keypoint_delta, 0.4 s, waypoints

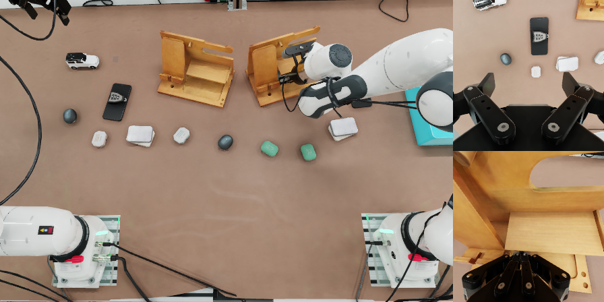R 205 1020 634, -27 90 36, 92 13 36, 1. L -487 626 585, -6 100 -4, 97 5 -22, 88. Camera 1045, -3 95 32, 100 3 0

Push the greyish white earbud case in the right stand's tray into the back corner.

R497498501499498505499498505
